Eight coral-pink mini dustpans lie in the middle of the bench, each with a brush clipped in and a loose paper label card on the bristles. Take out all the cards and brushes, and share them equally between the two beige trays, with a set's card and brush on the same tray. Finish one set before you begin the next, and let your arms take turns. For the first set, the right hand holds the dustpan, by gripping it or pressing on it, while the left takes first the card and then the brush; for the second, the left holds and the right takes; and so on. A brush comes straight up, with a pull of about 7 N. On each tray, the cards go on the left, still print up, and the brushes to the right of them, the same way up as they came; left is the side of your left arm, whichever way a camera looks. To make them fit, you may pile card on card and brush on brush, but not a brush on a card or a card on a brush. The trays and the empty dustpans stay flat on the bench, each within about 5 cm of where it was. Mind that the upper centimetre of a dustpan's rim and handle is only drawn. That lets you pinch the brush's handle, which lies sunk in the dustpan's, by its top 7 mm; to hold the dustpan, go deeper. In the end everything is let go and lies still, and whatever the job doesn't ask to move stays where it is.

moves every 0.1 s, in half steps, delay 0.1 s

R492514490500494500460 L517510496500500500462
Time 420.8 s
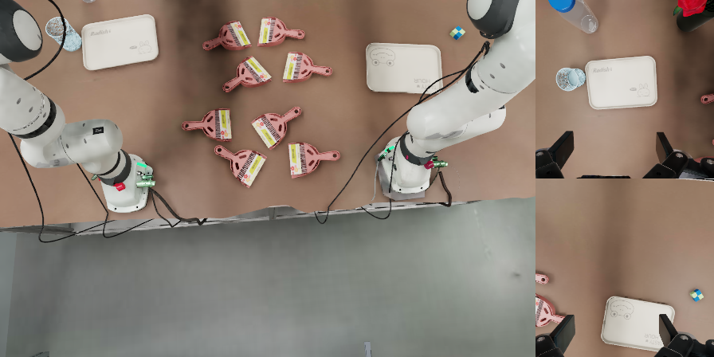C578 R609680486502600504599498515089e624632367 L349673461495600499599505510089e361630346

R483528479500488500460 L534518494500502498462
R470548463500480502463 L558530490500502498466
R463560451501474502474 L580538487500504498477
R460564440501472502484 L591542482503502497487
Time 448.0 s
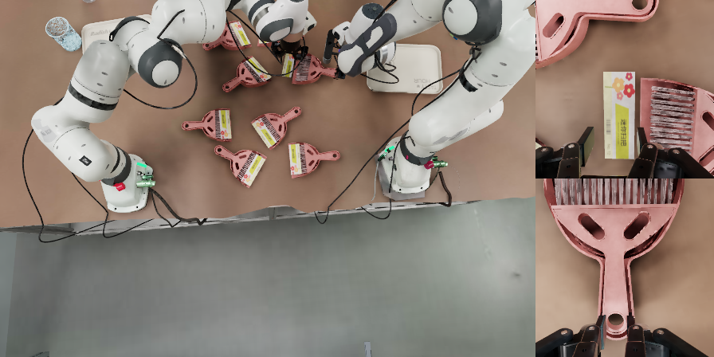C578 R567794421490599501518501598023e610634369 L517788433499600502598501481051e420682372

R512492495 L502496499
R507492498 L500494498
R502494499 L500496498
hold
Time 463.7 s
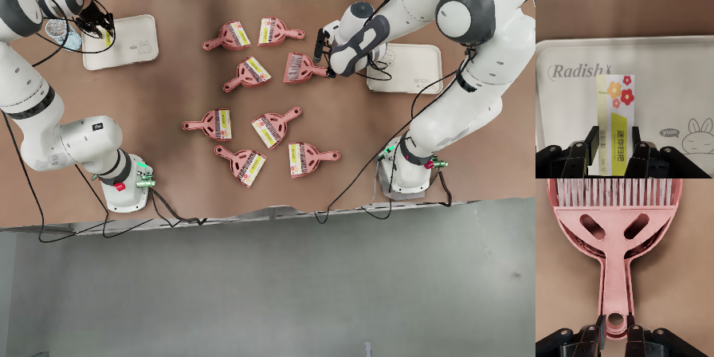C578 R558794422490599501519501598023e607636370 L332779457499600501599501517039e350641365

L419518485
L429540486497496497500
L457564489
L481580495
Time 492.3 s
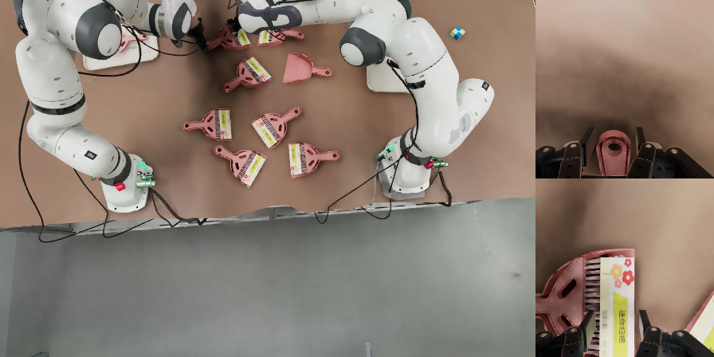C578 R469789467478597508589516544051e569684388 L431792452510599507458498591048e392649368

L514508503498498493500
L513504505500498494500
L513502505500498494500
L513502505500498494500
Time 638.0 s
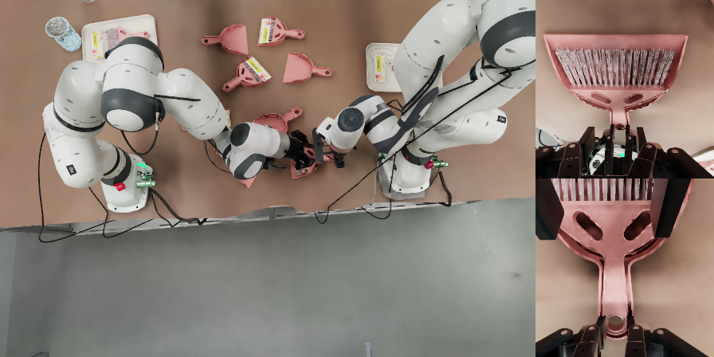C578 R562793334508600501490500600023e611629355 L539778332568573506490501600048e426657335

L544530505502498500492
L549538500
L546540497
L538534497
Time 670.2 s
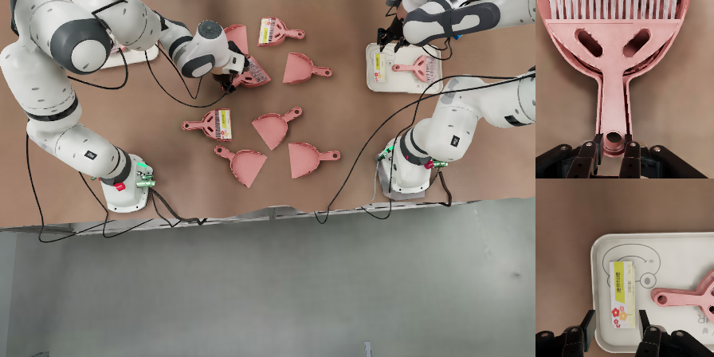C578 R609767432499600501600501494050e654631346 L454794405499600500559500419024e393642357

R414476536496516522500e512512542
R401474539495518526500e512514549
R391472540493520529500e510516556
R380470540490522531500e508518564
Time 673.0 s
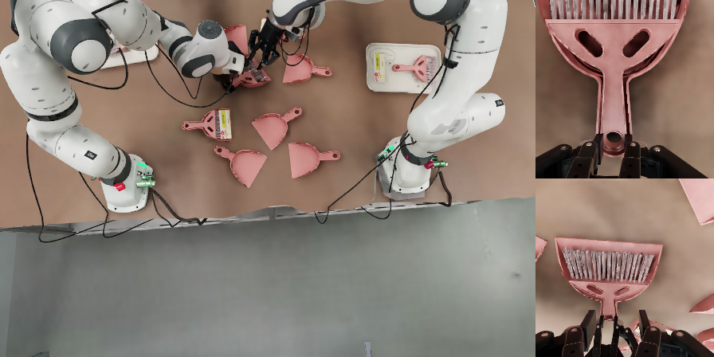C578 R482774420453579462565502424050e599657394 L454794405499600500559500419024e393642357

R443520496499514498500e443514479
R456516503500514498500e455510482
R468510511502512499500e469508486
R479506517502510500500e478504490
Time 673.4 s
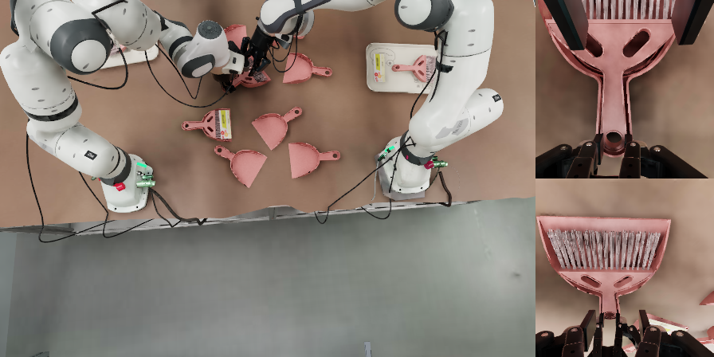C578 R474777415454580461562498422050e592659392 L454794405499600500559500419024e393642357

R486504521504510501500
R490504522503510503500
R491504520503508503500
R491502518503508503500
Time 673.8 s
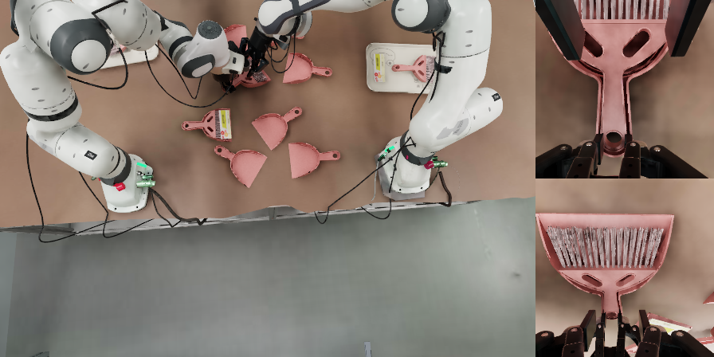C578 R473777416453580462561498421050e590659391 L454794405499600500559500419024e393642357

R492502515504504501500
R494502509
R497500503
hold
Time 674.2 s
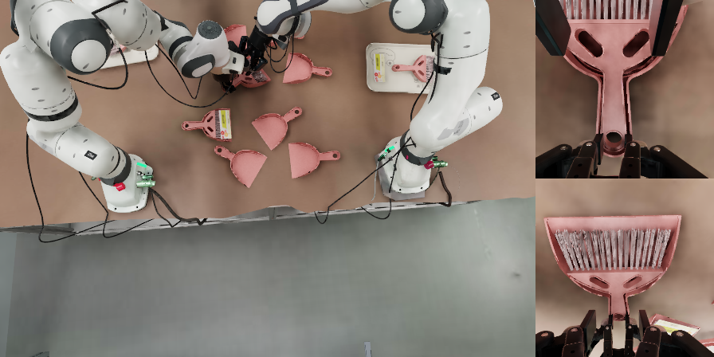C578 R472778417452580464559499419050e589659391 L454794405499600500559500419024e393642357

hold
R504500501
hold
hold
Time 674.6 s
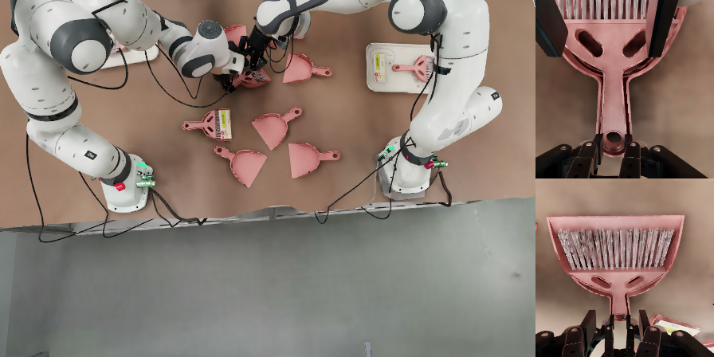C578 R472778418452580464559500419050e589659391 L454794405499600500559500419024e393642357

hold
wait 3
R490508489500500500488
R478518482500500500488
R469528476500498500492
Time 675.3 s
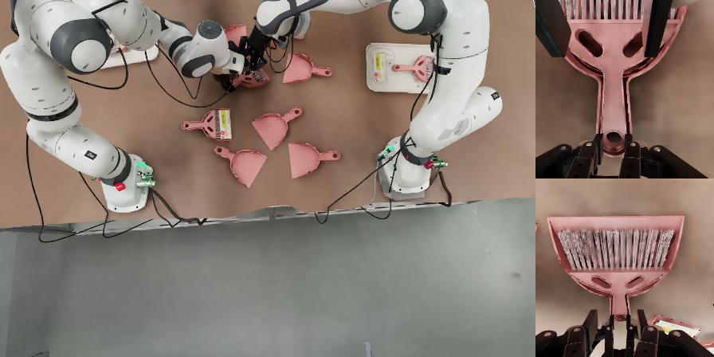C578 R472778417452580464559500420042e589660391 L454794405499600500559500419024e393642357

R463536476
R462538480
R468534490
R476532498
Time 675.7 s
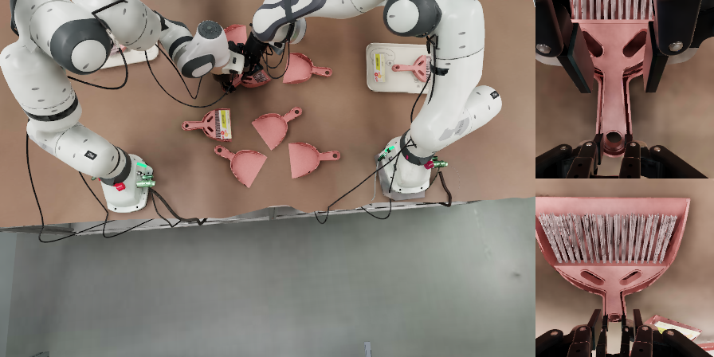C578 R468782412452580463561500421038e586662391 L454794405499600500559500419024e393642357

R481528503
R484528504
R484528504
R485524502
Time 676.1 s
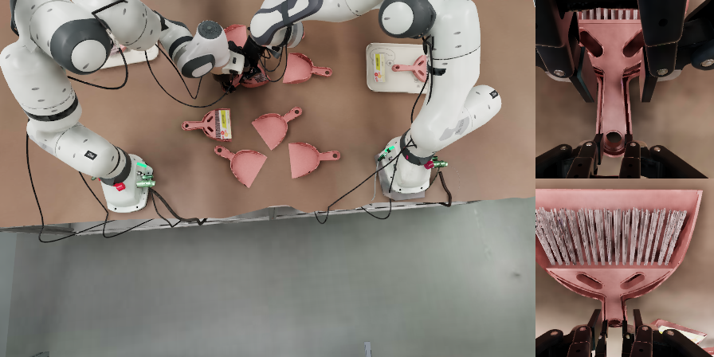C578 R466785412452580463560500420038e584665391 L454794405499600500559500419024e393642357

R487524503
R487524503
R491520504
R490516506
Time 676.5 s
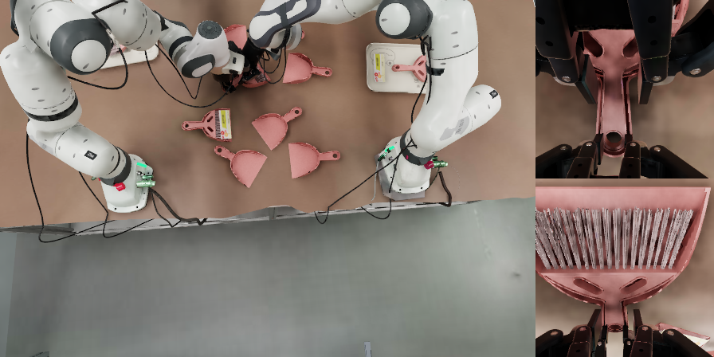C578 R466787411452580463560499420038e584666392 L454794405499600500559500419024e393642357

R492512506
R492510506
R493510504
R493510504
R495510503
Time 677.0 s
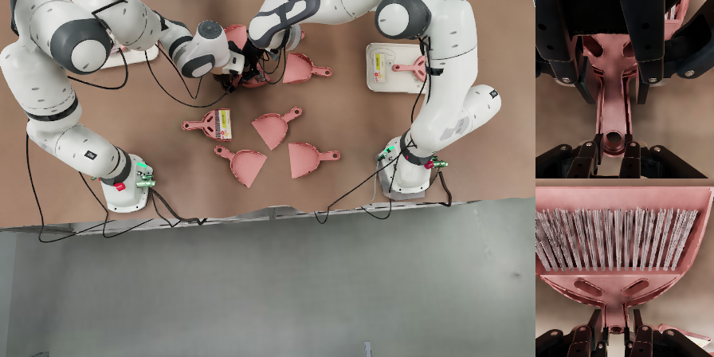C578 R465787412452579463560500420038e583667392 L454794405499600500559500419024e393642357

R497508503
R500506502
hold
hold
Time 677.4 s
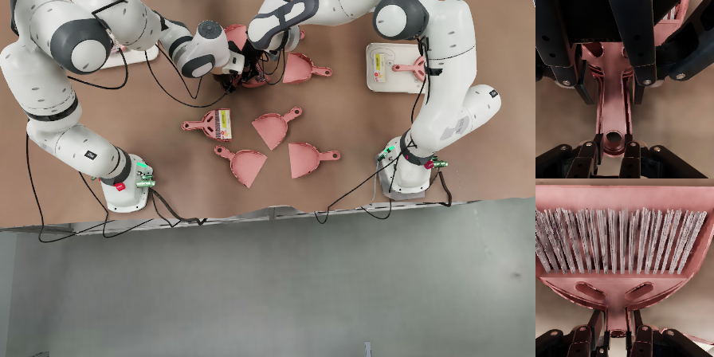C578 R465789412452580464560500420038e582668392 L454794405499600500559500419024e393642357

hold
hold
hold
hold
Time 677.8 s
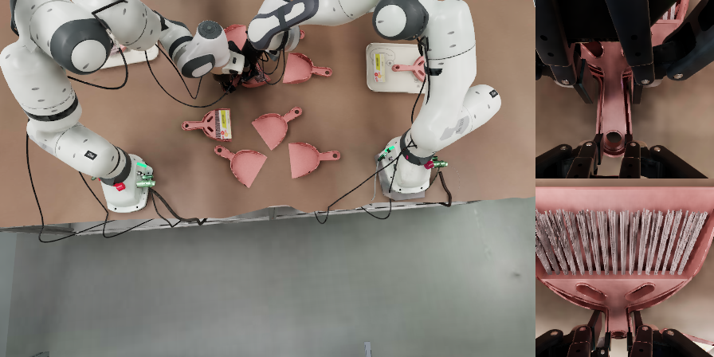C578 R465789412452580464560500420038e582668392 L454794405499600500559500419024e393642357

R500498500500500500462
R500498500500500500462
R500498498500500500466
R500498498500500500476
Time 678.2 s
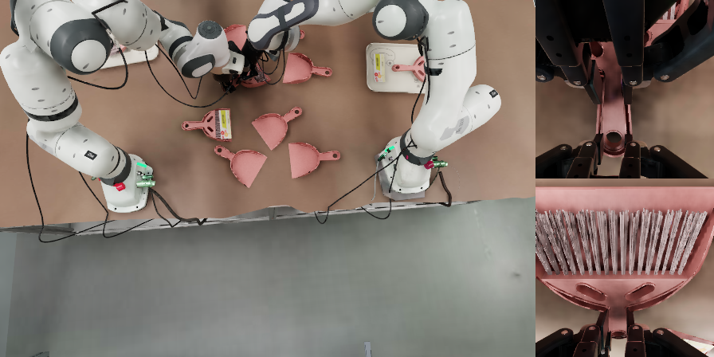C578 R465789412452580464560500420020e582668392 L454794405499600500559500419024e393642357

R500498500500500500483
R500498500500500500483
R500484500500500500483
R500470500
R500456500
R500442498
R511430505
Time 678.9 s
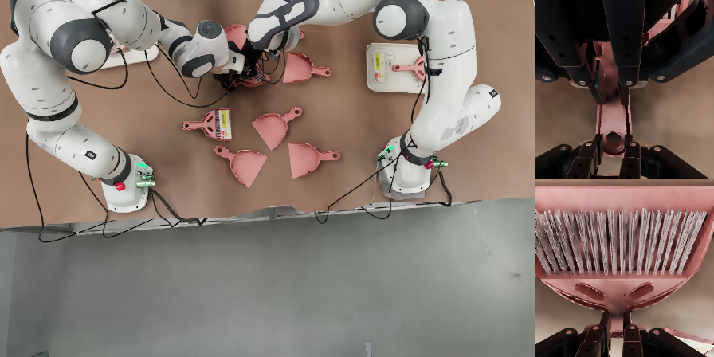C578 R464788412452580464560500420017e583667392 L454794406499600500559500419024e393642357

R522424510 L501502494
R553430518 L501502494
R580444527496502499490 L501502494
R599456532 L501502494
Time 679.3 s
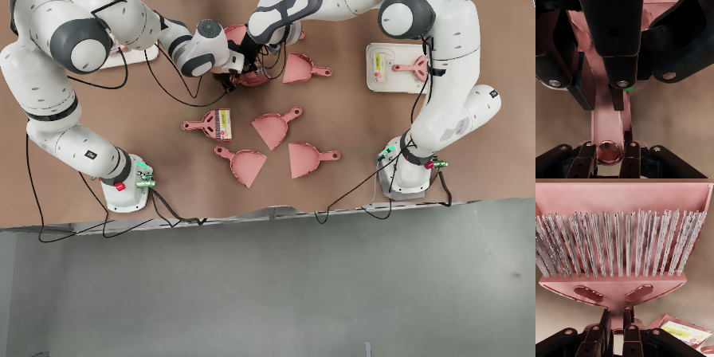C578 R467780416452581466559501420017e586662391 L454794406500600500559500419024e393642358

R612466522496506499490 L501502494
R617474503494506500490 L499502496
R615478486494506500490
R615482478496506499490 L495500503500498500520
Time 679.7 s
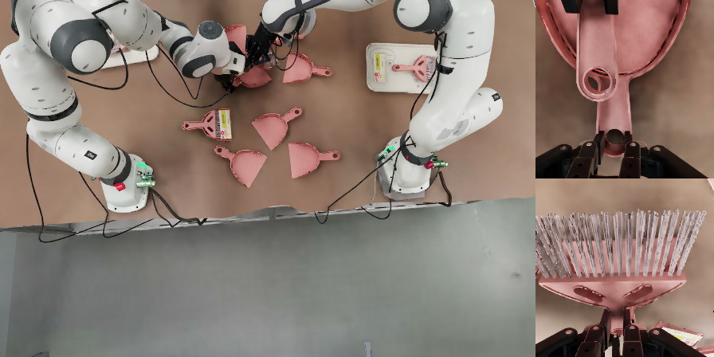C578 R479778422452581468556500417017e593657390 L455794405499600500558500419024e393642357

R617482480498506500490 L495500503500498500520
R614482482500508500490 L495500503500498500520
R615482486502508500490 L495486503500498500511
R615484486502510500490 L495474503
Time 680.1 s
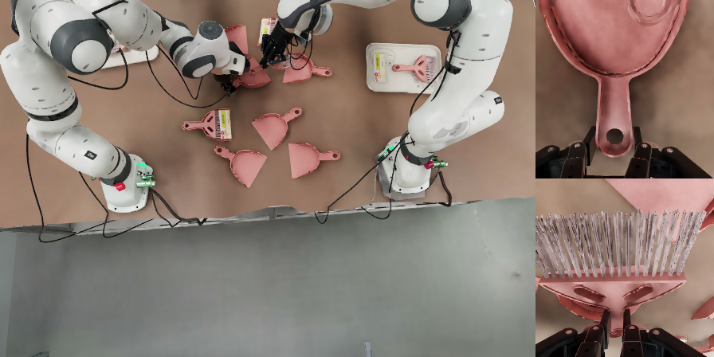C578 R494777422452582468552498415017e600650388 L455794405499600500558500419043e393642357

R613484488502510500490 L495462503
R613486488504510501490 L501436511500498498500
R610486489504510501490 L508416517500496498500
R610486489504510501490 L521416538501490496500
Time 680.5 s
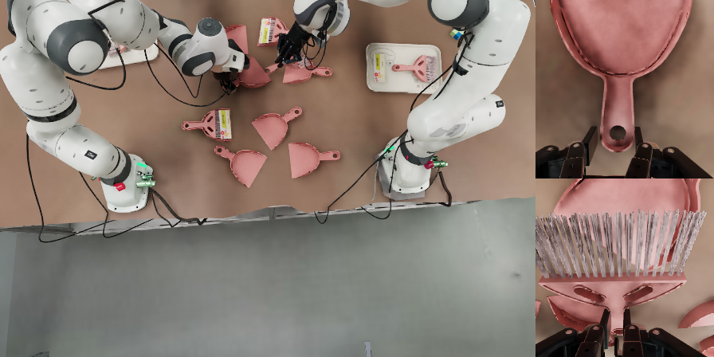C578 R508777423451582471547497412017e607644384 L455791405500600499561499421043e392640356

R610486489504510501490 L531426557503486497500
R610486489504510501490 L539450572501482494508
R608486488504508501490 L546474578501476494508
R609484487502508500490 L551492583500472494505
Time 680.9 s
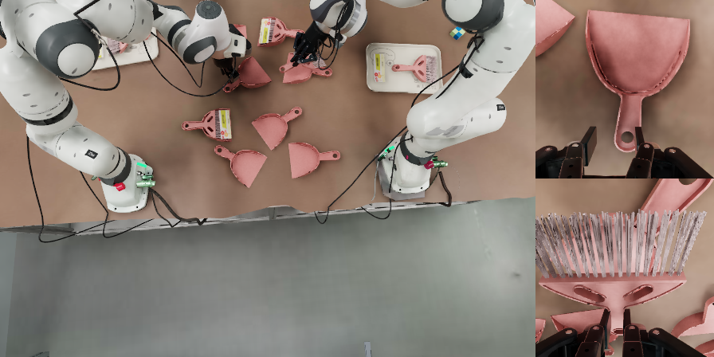C578 R523777424450583475541498409017e612639378 L459780413502600501566499425049e390638354

R607484486502508500490 L556504589497470495500
R605482484500508502490 L559512592497470495500
R603482483500508502490 L561514594497470495500
R603480483499508504490 L563512594498470493500
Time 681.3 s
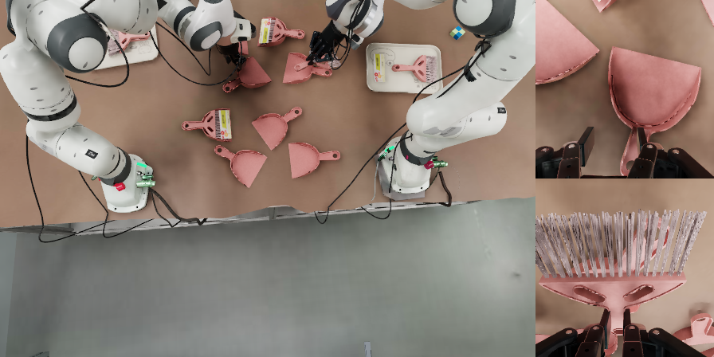C578 R540777425450584480535498406017e616635372 L465779426506600501577497437051e392643359

R603480485499508504490 L564510595498470493500
R603480485501508504490 L564510595498470493500
R602482487501508504490 L564508595497470495500
R600482486501508504490 L564510595497470495500
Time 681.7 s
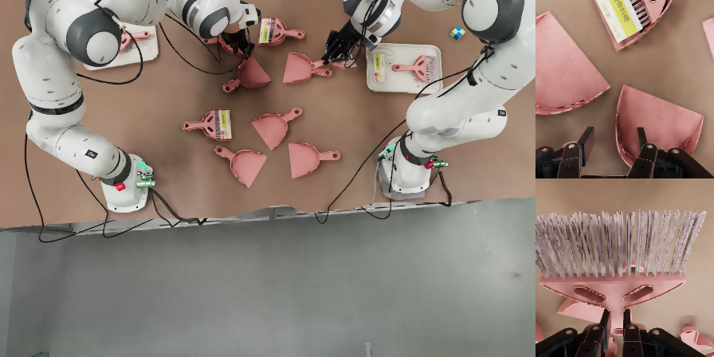C578 R553776426450585482530498405017e619632367 L472779436509600501585493447051e395648365

R599482486500510506490 L564510597497470495500
R597480485500510506490 L563510599497470495500
R596482487500510506490 L563510599499470496500
R594482487500508506490 L565512601500470494500
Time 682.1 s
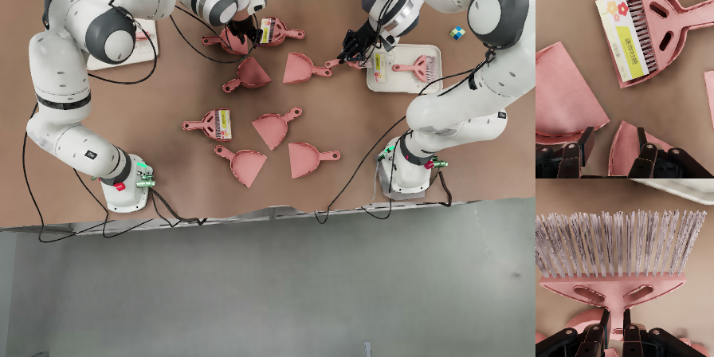C578 R568776427450585486524498403017e621630362 L479779448511599501591490460051e399656371

R594482487500508506490 L565512601498468493500
R594482487500508506490 L563514601498470493500
R594484487500508506490 L563514601497470495500
R596484487500506506490 L552516586499476496500
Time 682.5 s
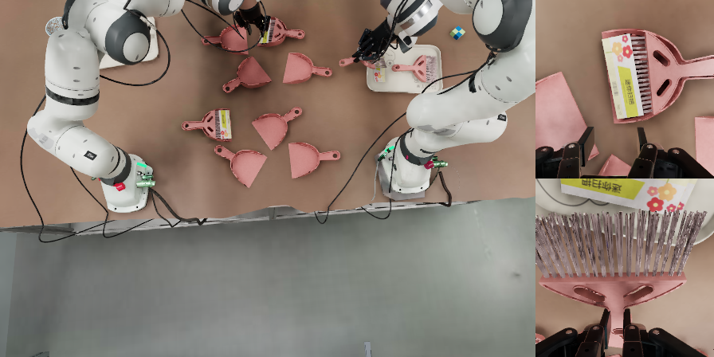C578 R583775428448585489517498402017e623629358 L486779460515599501596486474051e403666377

R597486485500506506490 L544516569501482496500
R596486487501506504490 L531514547500488498500
R594486487501506504490 L521510532500492500500
R592486486500504506490 L512506524
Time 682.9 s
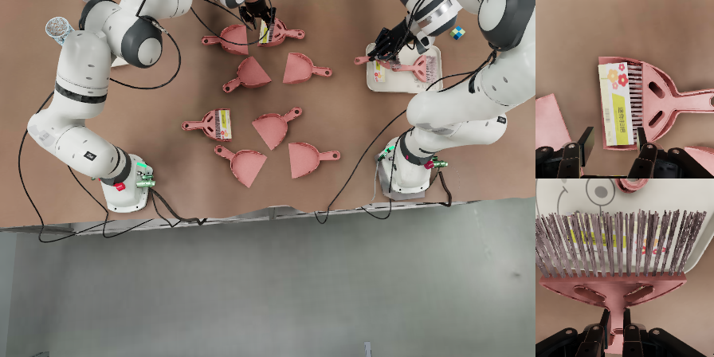C578 R598775429448585493511498401017e626628357 L491781467516599501597484482051e407675380

R592486486500504506490 L507502520
R592486486500506506490 L506502518
R591486490502506507490 L504502516
R589484492502506507490 L503502511
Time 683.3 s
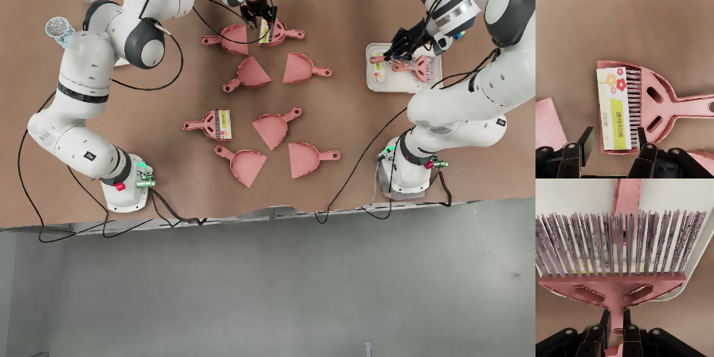C578 R613775429448585496505498400017e629628356 L492781469516599501597484483051e407678381

R588484496502506507490 L504504507
R589484498502506509490 L501502504
R589486500502504509490
R582504500502504509490
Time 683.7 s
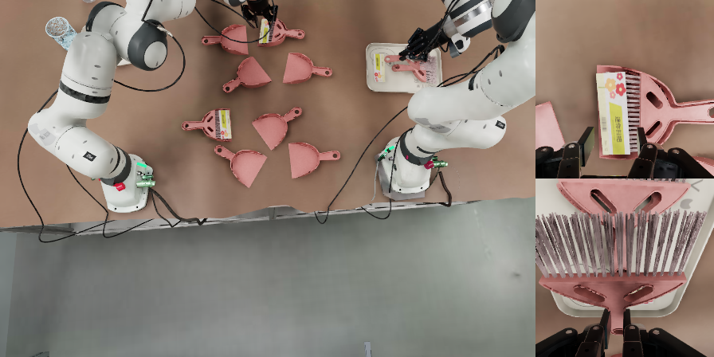C578 R627774429448585499499499400017e633628356 L493782470516599502597485484051e408679381

R578522501500504508490
R550550498499500510490
R527568499499498510490
R510564501500496508490
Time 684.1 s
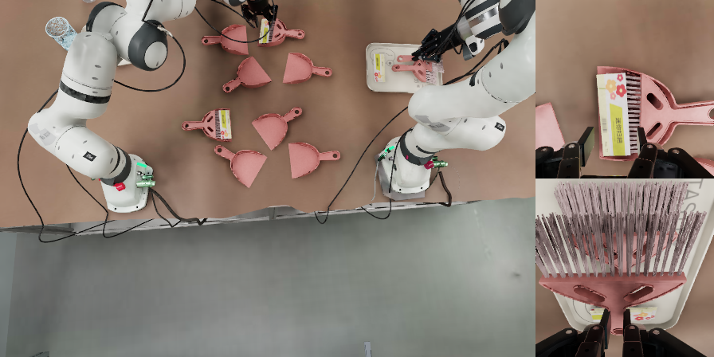C578 R639778428446584502495499400017e637630359 L493782470516599502597485484051e408679381

R503552505502496507490
R499532510503498505490
R499516512505498505490
R499506512507500504531
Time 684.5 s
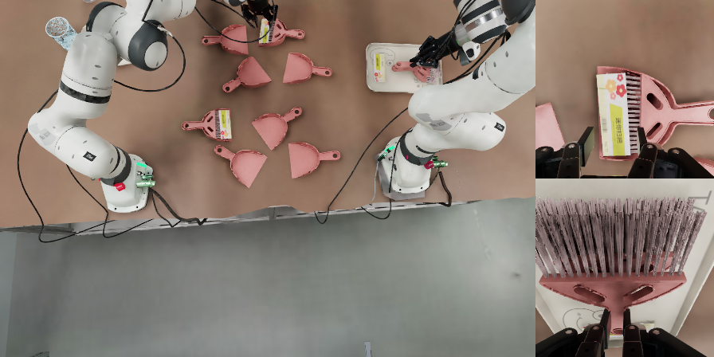C578 R639784427446584499496496400017e641632365 L493782470516599502597485484051e408679381

R497502512507500504531
R498490510507500504530
R496478507507500504520
R497448505505500503510
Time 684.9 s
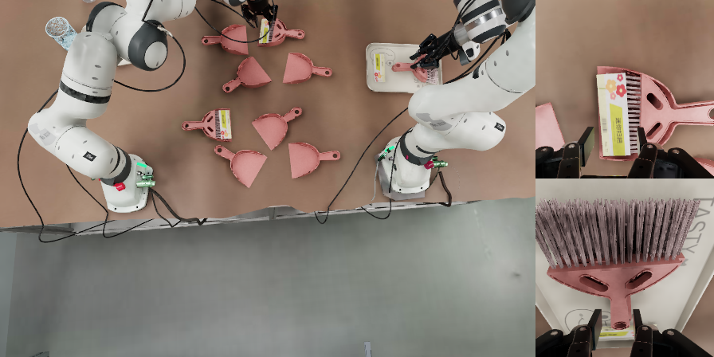C578 R640784428446584499497497400042e641632365 L493782470516599502597485484051e408679381

R495426503505500503500
R494412499
R494426492
R496434484
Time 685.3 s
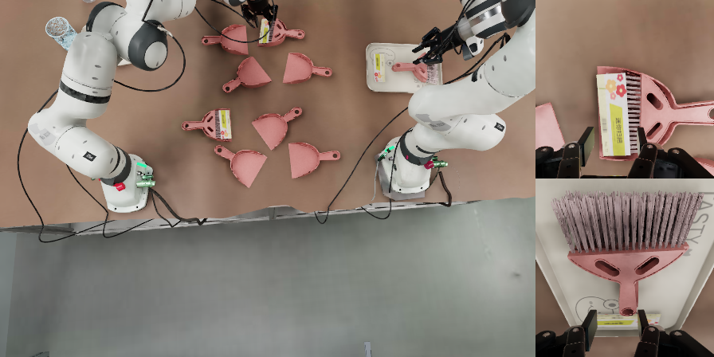C578 R640777431446584502496500400048e639630361 L493782470516599502597485484051e408679381

R495446478
R496452474495498503500
R496456474495498503500
R496460476
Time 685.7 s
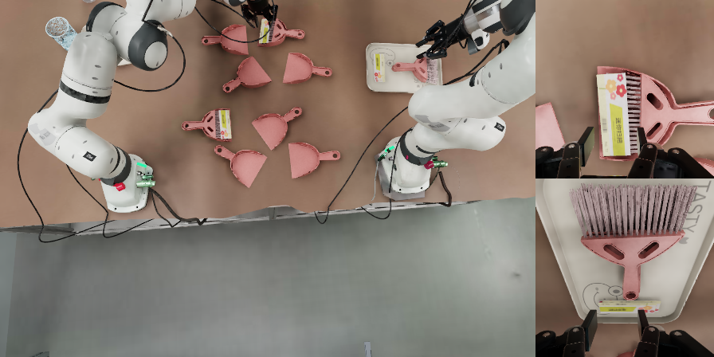C578 R640770432446584503496501400048e636629356 L493782470516599502597485484051e408679381

R496464476
R496468476
R496470476
R496470476
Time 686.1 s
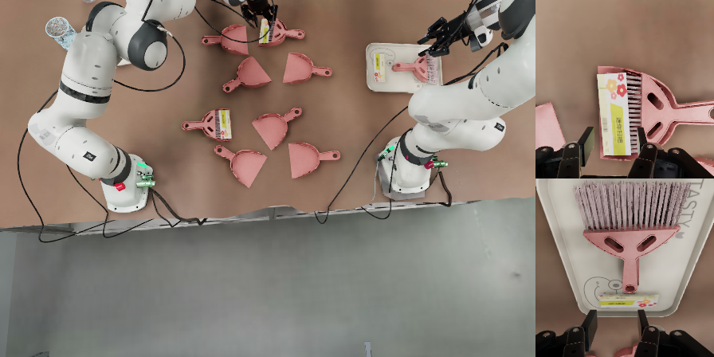C578 R640767432446584503497501400048e635628353 L492782470516599502597485484051e408679381

R498472477
R497478479
R497482479
R497486479
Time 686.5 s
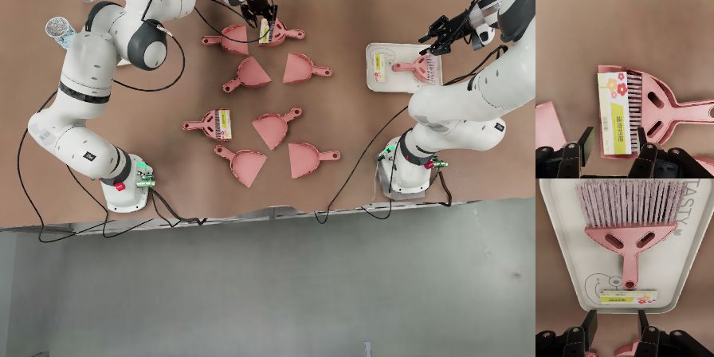C578 R640765432446584503497501400048e634627352 L492781470516599502597485484051e408679381

R496488476
R496488476
R498488477
R499490481
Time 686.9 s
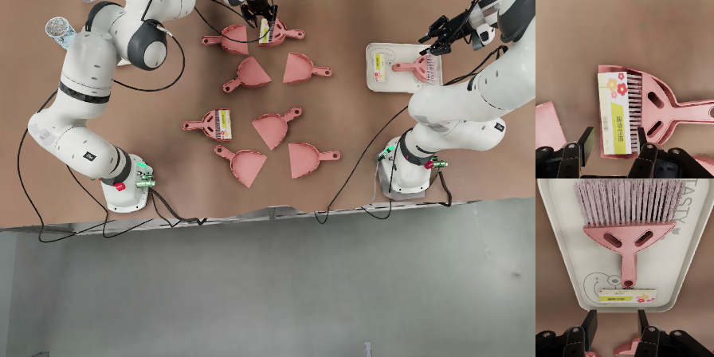C578 R639764431445583501497500400048e633627351 L492782470516599502597485484051e408679381

R499492487
R498496493
R497498497
hold
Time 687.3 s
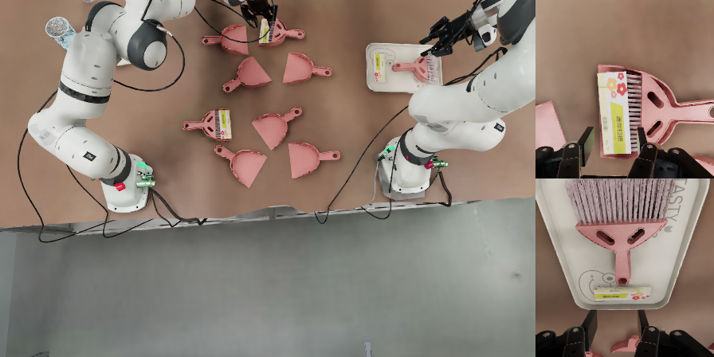C578 R639763429444583501497499400048e633627350 L492781470516599502597485484051e408679381

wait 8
R499504506502496500500e502502507
R493508513505484497500e504502516
R483514525510464492500e506506526
R475520541516442487500e509508544
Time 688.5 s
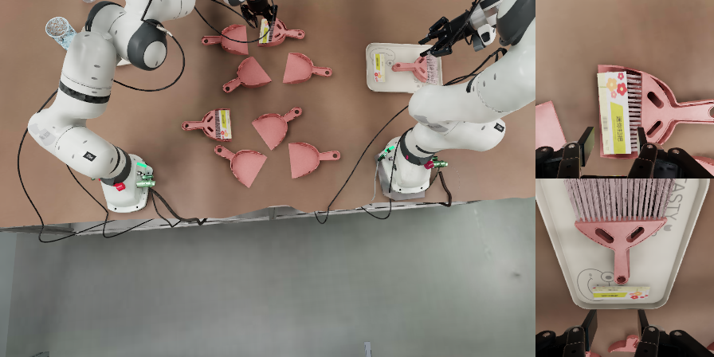C578 R638763429445584499500500400048e632627350 L492781470516599502597485484051e408679381

R464528561523420483500e511514561
R448538582530400481500e513520580
R427546599536382482500e509526595
R405552612539368485500e504532606
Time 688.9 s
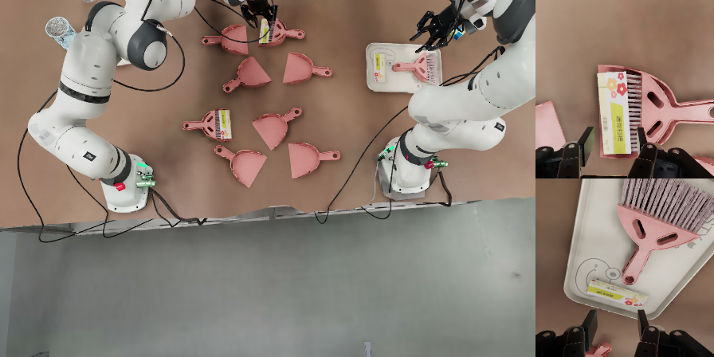C578 R632764434456589488540507409048e632628355 L492781470516599502597485484051e408679381

R380554622540356488500e493538616
R358556629544348491500e482546619
R330556630545340495500e469552620
R303554623543338501500e458558617
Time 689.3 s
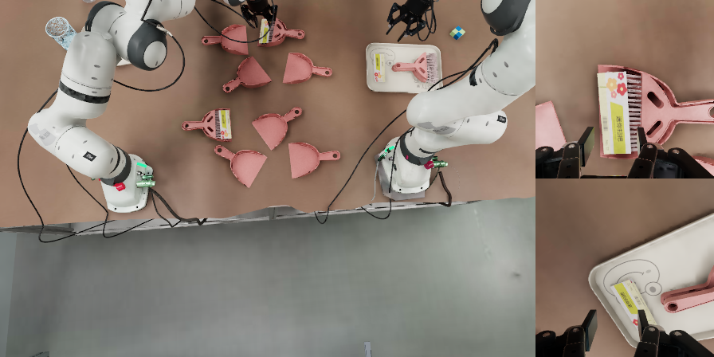C578 R613769449476595480591515461048e629632367 L492781470516599502597485484051e408679381

R282552611540338504500e449562611
R267548597538342506500e440566604
R258546581537348507500e435568593
R257542562534356511500e434568582
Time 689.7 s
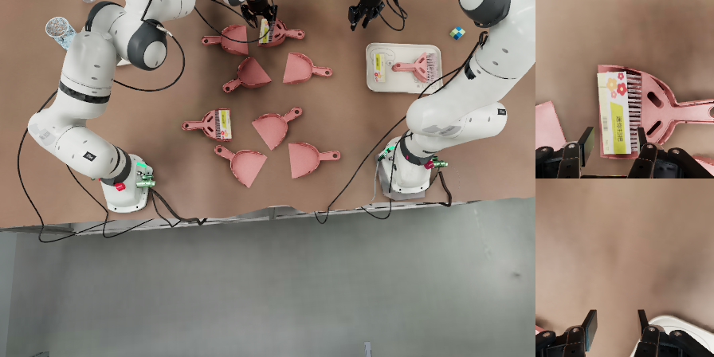C578 R581774461491599487589514543048e622638379 L492781470516599502597485484051e408679381

R268538542530370512500e432566571
R288532528526384511500e437562560
R318528519524402510500e444556550
R354524514518424511500e457546541
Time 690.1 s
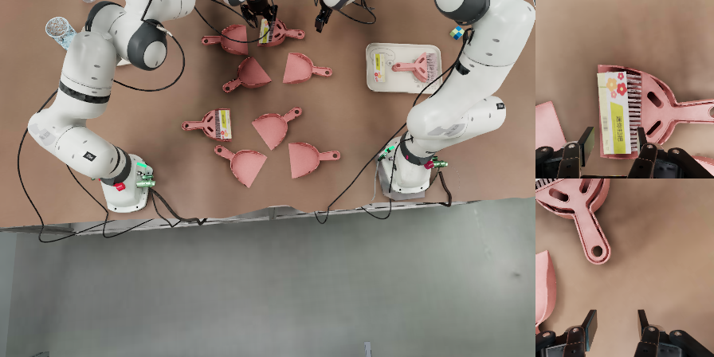C578 R547777464494600497544506590048e612645387 L492781470516599502597485484051e408679381

R400520514514446510500e469536531
R442518518508468508500e483528525
R470516519505482505500
R483514518503490505500
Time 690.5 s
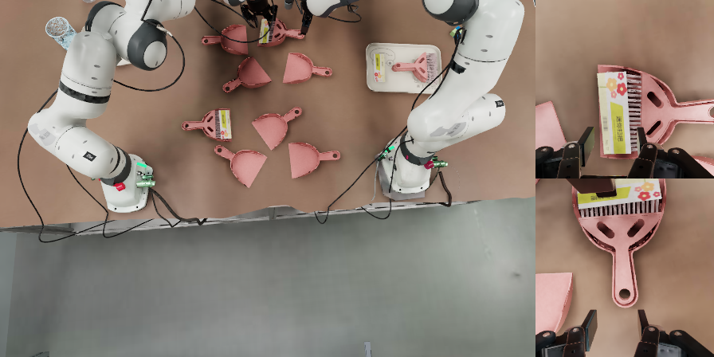C578 R533778464492600500520501598048e607649390 L492781470516599502597485484051e408679381

R483514516503492505500
R486512513503492505500
R487512511503492505500
R487512509503494505500
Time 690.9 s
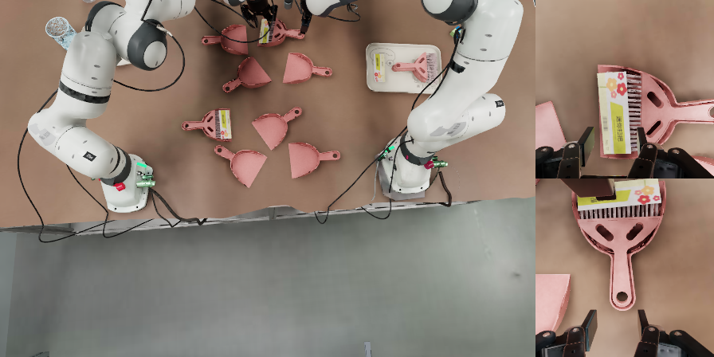C578 R532778465491600501518501598048e607650391 L492781470516599502597485484051e408679381

R492510508
R495506505
hold
hold
